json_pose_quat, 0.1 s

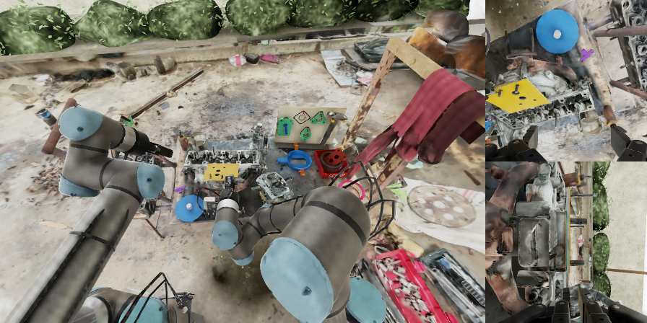R 461 45 198, 93 -9 -36, 36 -3 93, 14. L 480 285 376, 48 -23 -85, 42 91 0, 82. Camera -43 26 924, 63 -4 -77, -8 -100 -2
{"right": {"position": [0.461, 0.045, 0.198], "rotation": [0.422, 0.608, 0.556, 0.378], "gripper": 0.014}, "left": {"position": [0.480, 0.285, 0.376], "rotation": [0.268, 0.207, 0.939, -0.061], "gripper": 0.082}}

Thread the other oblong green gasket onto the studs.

{"right": {"position": [0.453, 0.044, 0.217], "gripper": 0.025}, "left": {"position": [0.480, 0.285, 0.377]}}
